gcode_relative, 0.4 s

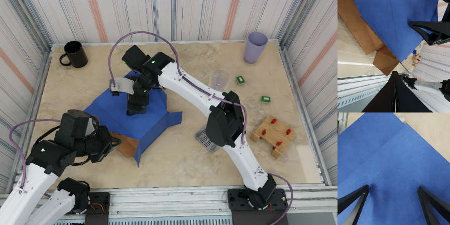R 318 133 160, -1 50 -86, 100 4 1, 90. L 157 159 179, 38 -60 -71, 38 -60 71, 0. Camera -169 -2 936, 50 0 -87, -2 -100 -1

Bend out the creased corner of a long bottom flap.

T1 G91 G1 X-0.9 Y-1.8 Z-5.7 A-0.5 B0.4 C-0.5 S90.9
T2 G91 G1 X0.0 Y0.0 Z-0.4
